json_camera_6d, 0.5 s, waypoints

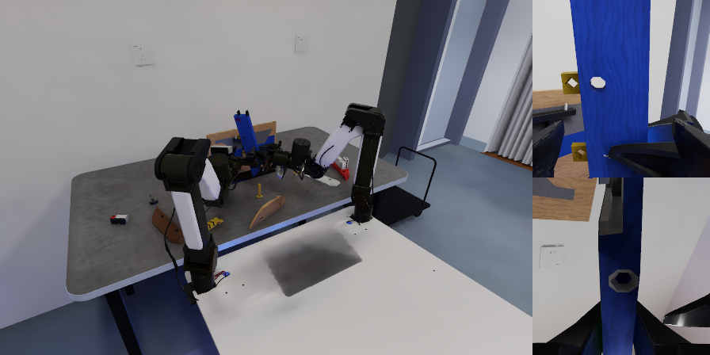R -48 -99 1096, -93 -26 24, -36 65 -67, 15. L -77 -98 1036, 35 -63 69, 92 8 -39, 71. Camera 666, 0 -87 -49
{"right": {"position": [-0.048, -0.099, 1.096], "rotation": [-0.020, 0.714, 0.700, -0.358, 0.648, -0.672], "gripper": 0.015}, "left": {"position": [-0.077, -0.098, 1.036], "rotation": [-0.195, -0.771, -0.607, 0.917, 0.077, -0.392], "gripper": 0.071}}

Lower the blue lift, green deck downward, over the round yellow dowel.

{"right": {"position": [-0.047, -0.102, 1.095], "rotation": [-0.032, 0.716, 0.697, -0.360, 0.643, -0.676], "gripper": 0.000}, "left": {"position": [-0.063, -0.126, 1.069], "rotation": [-0.214, -0.761, -0.613, 0.909, 0.074, -0.409], "gripper": 0.070}}
